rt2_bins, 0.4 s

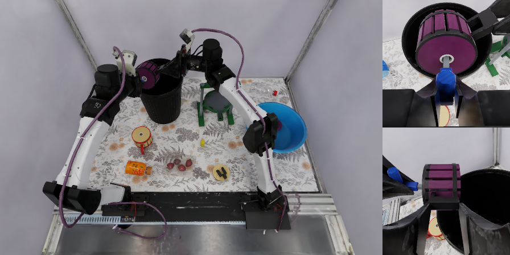R 439 116 389, 21 98 0, 92 -20 -33, 42. L 374 215 374, 90 -26 -34, -28 -96 1, 16. Camera -177 8 961, 51 1 -86, 1 -100 -1

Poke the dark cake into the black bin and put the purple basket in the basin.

0 127 128 129 129 127 128 255 112 133 134 128 128 128 255
